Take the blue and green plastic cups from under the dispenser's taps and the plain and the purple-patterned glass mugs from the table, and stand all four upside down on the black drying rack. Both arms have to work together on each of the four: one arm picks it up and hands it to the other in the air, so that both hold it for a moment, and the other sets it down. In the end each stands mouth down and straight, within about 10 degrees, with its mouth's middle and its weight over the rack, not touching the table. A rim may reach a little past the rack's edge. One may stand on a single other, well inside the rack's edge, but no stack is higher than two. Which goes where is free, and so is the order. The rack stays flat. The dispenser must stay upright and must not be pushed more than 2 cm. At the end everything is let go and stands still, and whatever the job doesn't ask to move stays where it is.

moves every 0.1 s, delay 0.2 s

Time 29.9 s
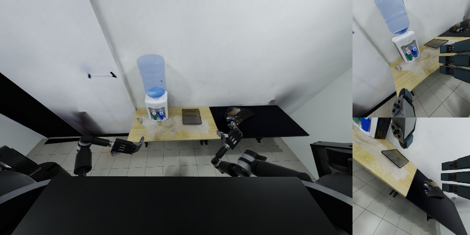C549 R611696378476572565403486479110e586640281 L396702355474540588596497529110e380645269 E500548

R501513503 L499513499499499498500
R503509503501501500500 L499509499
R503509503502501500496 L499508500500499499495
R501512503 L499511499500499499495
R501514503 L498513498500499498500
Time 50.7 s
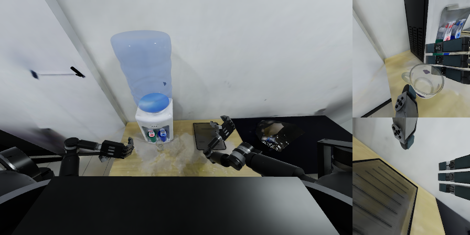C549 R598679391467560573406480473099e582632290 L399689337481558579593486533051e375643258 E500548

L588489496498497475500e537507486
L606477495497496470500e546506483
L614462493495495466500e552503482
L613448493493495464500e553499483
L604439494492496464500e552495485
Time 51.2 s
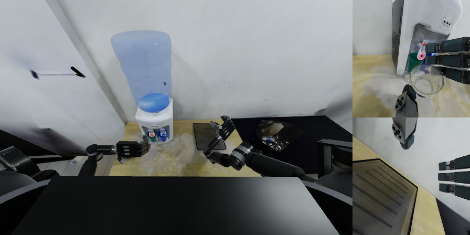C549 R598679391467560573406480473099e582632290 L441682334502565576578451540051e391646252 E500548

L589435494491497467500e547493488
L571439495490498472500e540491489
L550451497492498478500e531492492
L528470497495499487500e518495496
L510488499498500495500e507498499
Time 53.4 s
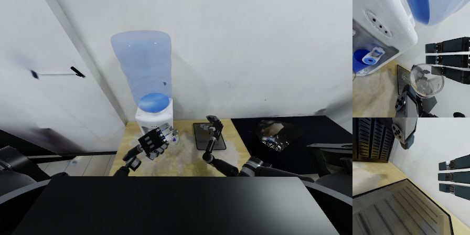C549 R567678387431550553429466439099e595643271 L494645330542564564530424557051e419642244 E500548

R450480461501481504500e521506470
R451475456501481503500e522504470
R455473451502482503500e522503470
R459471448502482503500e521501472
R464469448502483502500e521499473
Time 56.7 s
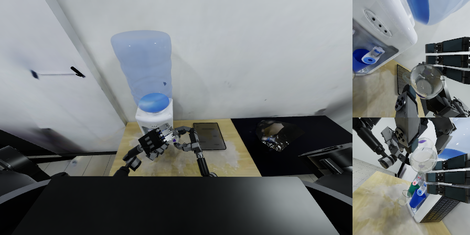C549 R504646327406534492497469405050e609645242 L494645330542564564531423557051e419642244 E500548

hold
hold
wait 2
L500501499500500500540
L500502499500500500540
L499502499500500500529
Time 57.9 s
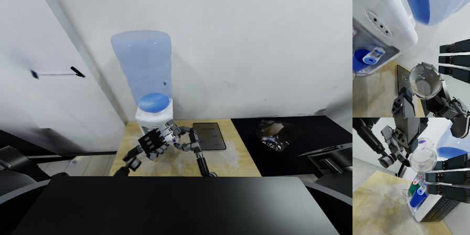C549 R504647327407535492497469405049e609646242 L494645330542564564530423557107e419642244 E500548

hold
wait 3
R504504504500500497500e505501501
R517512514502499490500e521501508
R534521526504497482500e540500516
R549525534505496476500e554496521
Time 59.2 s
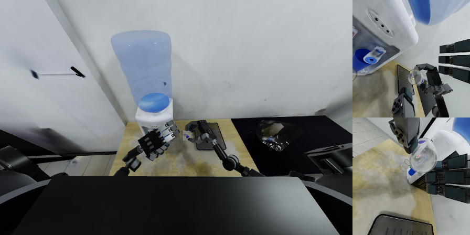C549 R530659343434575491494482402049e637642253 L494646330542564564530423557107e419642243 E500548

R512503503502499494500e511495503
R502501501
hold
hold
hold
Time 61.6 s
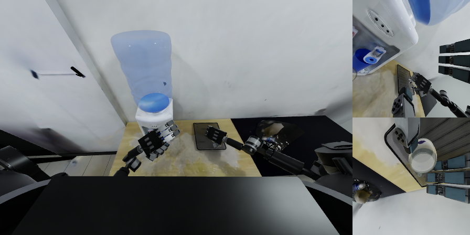C549 R599701361572564526524512404049e666623270 L494646330542564564530423557107e419642243 E500548

R498513502498500499500
R498510501
R500508500
R500505500
R500503500
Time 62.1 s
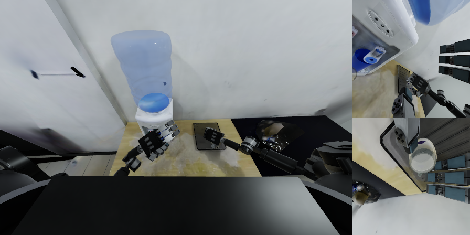C549 R598707362574563524524509403049e663625273 L494646330542564564530423557107e419642243 E500548

R501502498500500500540
R501501496500500500540
R500501497500500500514
hold
R500486500
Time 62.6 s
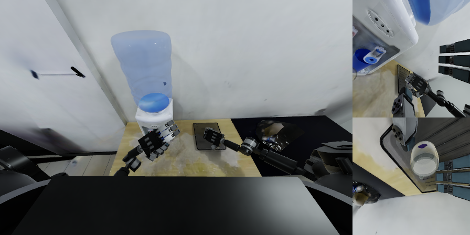C549 R599708361574563524524508403090e663625272 L494646330542564564530423557107e419642243 E500548

R500471500
R500467500
R501468501
R502470500
R502470500
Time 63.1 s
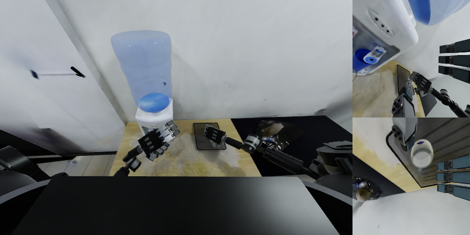C549 R597697360573563525525509403091e666623272 L494646330542564564530423557107e419642243 E500548

R501483500
R501496500
hold
hold
hold
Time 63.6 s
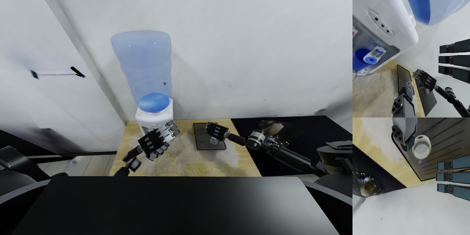C549 R598686361573563525524510404091e669619272 L494646330542564564530423557107e419642243 E500548

L501503499500500502500e499501500
L504510497500501506500e498500497
L507519494501501510500e497500494
L510528491502500515500e496499490
L509535488503500520500e495499487
L506541487504500523500e494498485
L502545488506499526500e493498484
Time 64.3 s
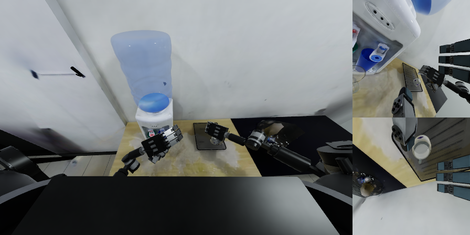C549 R598686361573563525524510403091e669619272 L496655327530569566544429555107e417642240 E500548

L496545489509499527500e492497482
L489544491510499528500e492497482
L483539494511498528500e492496482
L479533498514498528500e492495482
L476526501515498526500e492495483
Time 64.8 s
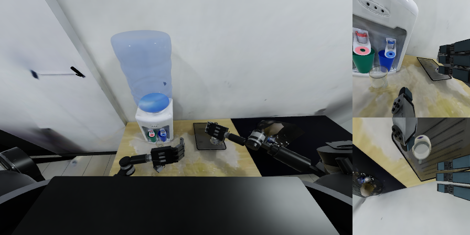C549 R598686361573563525524509403091e669619272 L494677322494564577573450547107e414640231 E500548

L473518504514498524500e493495484
L474511505514498522500e494495486
L477505506513499518500e494496487
L481501505511499514500e495496490
L486499504508499511500e496497492
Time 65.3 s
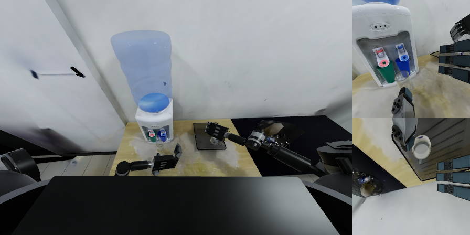C549 R598686361573563525524509403091e669619272 L483687323470535589588473540107e410637223 E500548

L492499502504500506500e498499496
L497500502502500502500e499500499
hold
hold
hold
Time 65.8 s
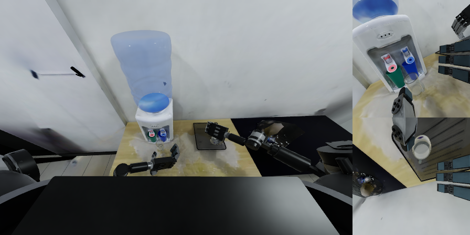C549 R598686361573563525524509403091e669619272 L476687325465518592591482538107e408636220 E500548

hold
L498504504500500500484
L497508508500500500484
L497508511
L496508511
L496508511
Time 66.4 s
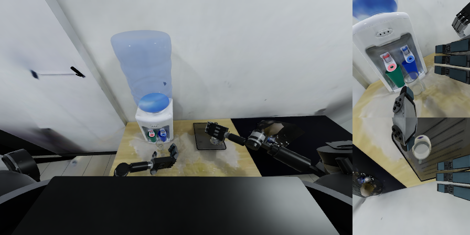C549 R598686361573563525524509403091e669619272 L476689327465518592591483538091e408637222 E500548

L497509511
L497509511
L497506508
L497506508
L497508510
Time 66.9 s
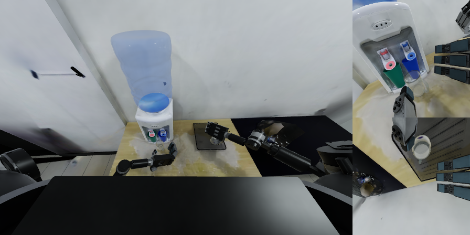C549 R598687361573563525524509403091e669619272 L474693332465518592591483538091e407640228 E500548

L496509511
L497509511
L497508511
L496508511
L496509511501500501500
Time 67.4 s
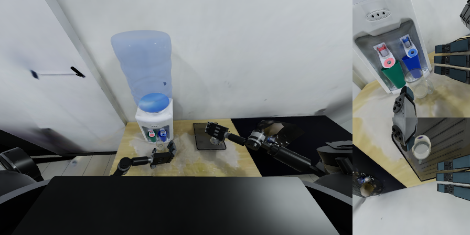C549 R598687361573563525524509403091e669619272 L472698338465518592591483538091e407641233 E500548

L497507508
L497506508
L496507510
L496508511
L496508511
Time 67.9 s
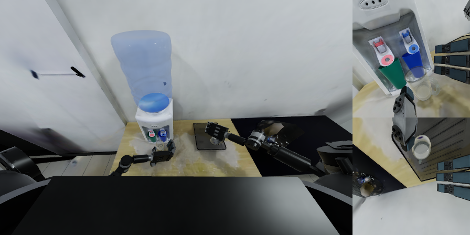C549 R598687361573563525524509403091e669619272 L471702343465517592591483537091e407643238 E500548

L496507509
L497505508
L498505507
L501502505500500500480
L504500503500500500480
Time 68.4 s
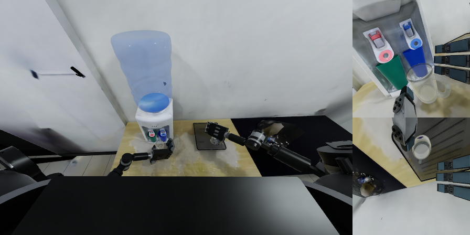C549 R598687361573563525524509403091e669619272 L469705347465516592591483537091e407644242 E500548

L503500501500500500479
L500500500500500500474
hold
hold
hold
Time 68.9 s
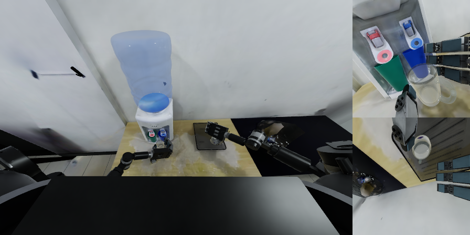C549 R598687361573563525524509403091e669619272 L469705349465516592591483538046e407644244 E500548

L500495500
L500489500
L501481488
L502476477
L502477473
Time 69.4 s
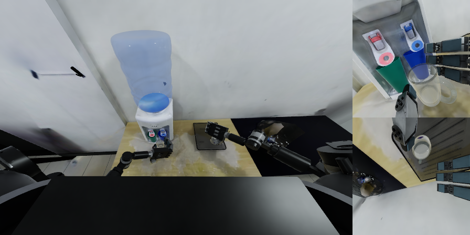C549 R598687361573563525524509403091e669619272 L469703349465517592591484538046e407644243 E500548

L501477471
L501476471
L502477472
L501488484
L500498495
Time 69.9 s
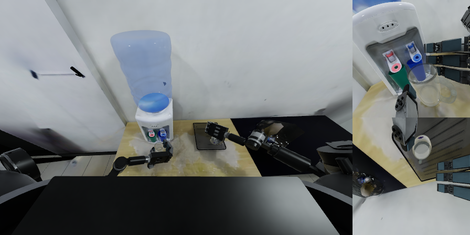C549 R598687361573563525524509403091e669619272 L469688334464516592591484538046e404640229 E500548

hold
hold
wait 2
R494502497499500502500e497504498
R476505489497500509500e493509496
R453508478494501518500e488514494
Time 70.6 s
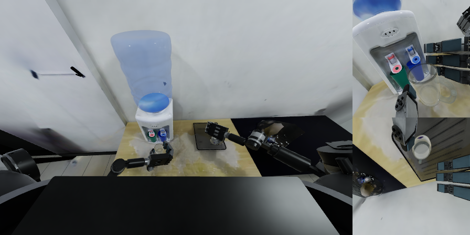C549 R598687361573563525524509403091e669620272 L470686331465517592591484537046e404639225 E500548

R433507468491501525500e483519490
R419502459488501532500e478523485
R412493452484504538500e474525478
R410481449481508543500e470526471
R417471452480511546500e467525464
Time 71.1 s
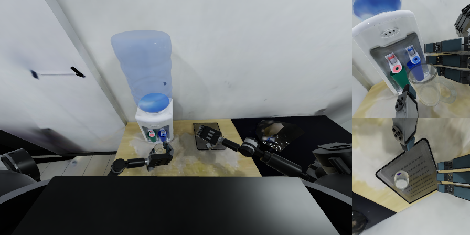C549 R566689345538592510519502402091e661628266 L470686331465517592591484537046e404639225 E500548

R429462459479514547500e465522457
R447459469479517544500e463517453
R466458479478521543500e463511450
R484463489479523540500e465505449
R501472496481525536500e466500451
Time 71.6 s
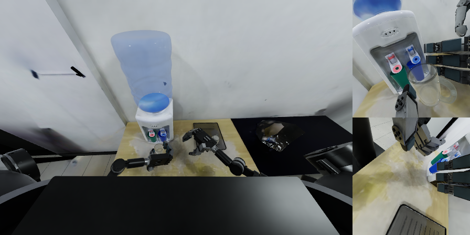C549 R529670324454585475502473404091e643639245 L470686331465517592591484537046e404639225 E500548

R514483499482525531500e470495454
R521492500485523525500e473493459
R523500498488520518500e479491467
R520502498491515513500e484493476
R512502498494509507500e491495486
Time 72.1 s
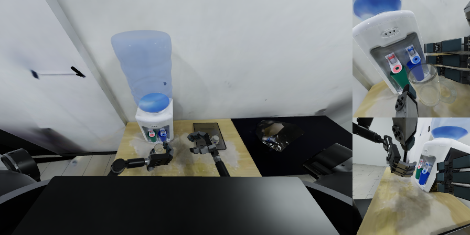C549 R532659323409538485490443418091e628638223 L470686331465517592591484537046e404639225 E500548

R505502499498503502500e497499495
hold
hold
hold
hold
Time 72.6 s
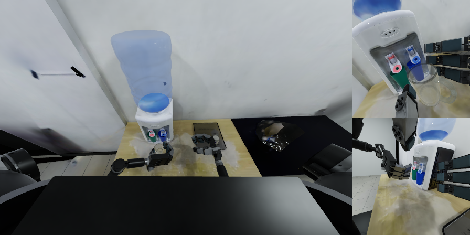C549 R538659322403525496486434426091e623636216 L470686331465517592591484537046e404639225 E500548

L503499500499499498500e501500500
L510494501497497493500e503500501
L519486502495494486500e505500501
L528480503493492480500e508500502
L532476503490490476500e510499502
L534474502487489473500e512499502
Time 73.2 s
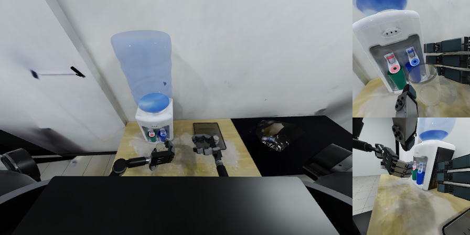C549 R538659322403525496486434426091e623636216 L474684332463525589587476543046e405639225 E500548

L535474502484488472500e512499503
L535476500481488471500e513499504
L534478498480489471500e513498503
L532481497479491472500e512498503
L530484495479493475500e511499504
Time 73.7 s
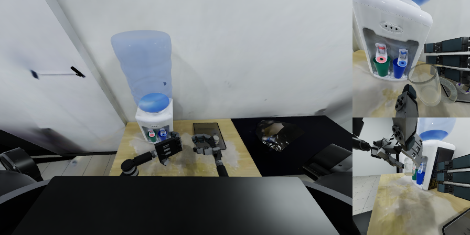C549 R538659322403525496486434426091e623636216 L493670332468565569557455569046e411638227 E500548

L527488493480494479500e510498503
L522491494483496483500e509499502
L517494495487497487500e506499502
L510496496492498493500e503500501
L504499498497500498500e501500501
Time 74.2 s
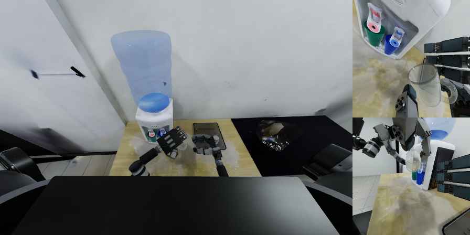C549 R538659322403525496486434426091e623636216 L509662329497594534527468591046e417637228 E500548

hold
hold
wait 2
R491504501501501500500e490503502
R472510501505503498500e471510510
R455509499508503497500e459512517
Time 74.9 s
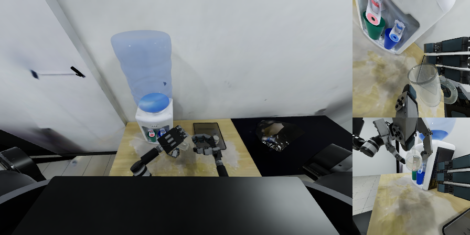C549 R537660323403525497485434426091e622636217 L510661328501596529525472593046e418637229 E500548

R460503497507501498500e466509514
R482500498504500499500e485503506
R496500500
hold
hold
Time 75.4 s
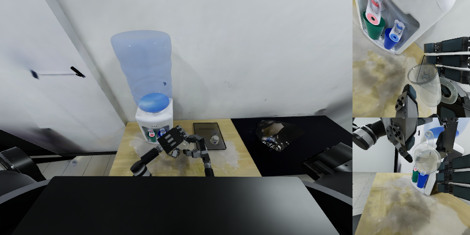C549 R522662321404528501482442420091e609639222 L510661328501596529525472593046e418637229 E500548

hold
R501500501500500501460
R501501502500500501460
R500501503500500500496
R500502502499500500491
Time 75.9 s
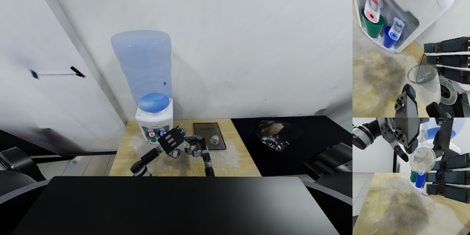C549 R523662323404527503481442421050e609640222 L511661327502596528526472593046e418637229 E500548

R500502502
R500502502
hold
hold
hold
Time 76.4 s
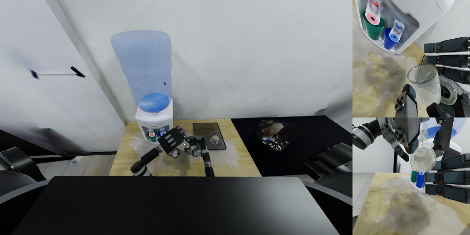C549 R523663323404527502482442421043e609640223 L511661328501596529525472593046e418637229 E500548

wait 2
L500501499500500500540
L499501498500500499540
L499501498500500499529
L499502498499500500518
L500502497500500501505
